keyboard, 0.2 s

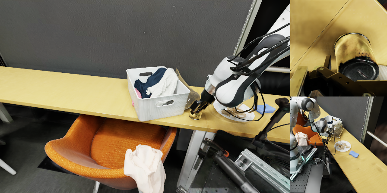R 309 499 618, -15 96 24, -86 -1 -51, 87. Camera 548, 2 55 83, 100 -3 0

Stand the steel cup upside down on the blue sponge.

-
